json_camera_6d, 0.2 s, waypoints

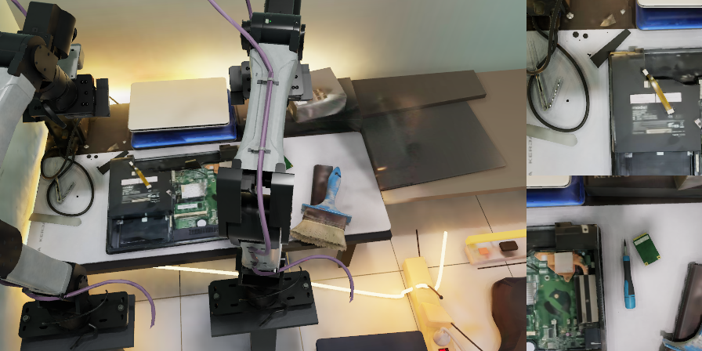R 8 -149 921, -7 18 98, 99 -7 9, 90. L -335 -117 891, -6 17 98, 99 -8 8, 90. Camera 952, 0 -59 -81
{"right": {"position": [0.008, -0.149, 0.921], "rotation": [-0.083, -0.981, 0.176, 0.994, -0.069, 0.086], "gripper": 0.090}, "left": {"position": [-0.335, -0.117, 0.891], "rotation": [-0.095, -0.983, 0.159, 0.994, -0.084, 0.076], "gripper": 0.090}}

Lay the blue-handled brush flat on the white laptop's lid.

{"right": {"position": [0.016, -0.140, 0.924], "rotation": [-0.083, -0.981, 0.176, 0.994, -0.069, 0.086], "gripper": 0.090}, "left": {"position": [-0.335, -0.117, 0.891], "rotation": [-0.095, -0.983, 0.159, 0.994, -0.084, 0.076], "gripper": 0.090}}
